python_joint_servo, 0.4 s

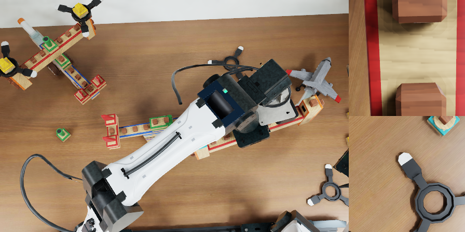R joints -46 55 53 -64 1 -3, 148 -408 200, 27 -31 -91, -68 -73 5, 56. L joints -57 118 126 -76 8 18, 234 -159 265, 9 -41 -91, -97 -24 1, 32. Camera 30 27 893, 36 -1 -93, -5 -100 -1
right.servo_j([-0.809, 0.957, 0.932, -1.111, 0.023, -0.058])
right.gripper.move(0.056)
left.servo_j([-1.001, 2.053, 2.206, -1.319, 0.140, 0.313])
left.gripper.move(0.032)

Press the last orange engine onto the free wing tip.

right.servo_j([-0.825, 0.969, 0.974, -1.129, -0.018, -0.042])
left.servo_j([-1.068, 2.040, 1.923, -1.273, 0.015, 0.107])
left.gripper.move(0.000)
